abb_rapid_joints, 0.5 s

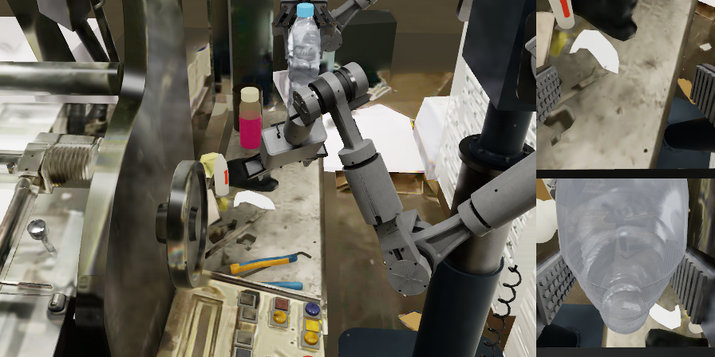R joints -42 95 102 -112 72 114 -25, 370 1 330, -4 81 -59, 100 4 -1, 56. L joints 46 100 -94 -111 -49 113 11, 404 148 153, 11 -67 -73, -93 -33 16, 81. Camera 381 1021 699, 5 -84 -55, -100 -6 0
T_ROB_R: MoveAbsJ [-42.5,94.8,101.6,-112.0,72.2,114.1,-25.1], vmax, fine, tool0;
T_ROB_R: g_MoveTo 55.6;
T_ROB_L: MoveAbsJ [45.6,100.3,-94.2,-111.2,-49.4,113.3,11.3], vmax, fine, tool0;
T_ROB_L: g_MoveTo 80.6;

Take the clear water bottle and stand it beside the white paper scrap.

T_ROB_R: g_MoveTo 45.9;
T_ROB_L: MoveAbsJ [46.9,103.8,-92.7,-112.2,-60.0,98.9,26.3], vmax, fine, tool0;
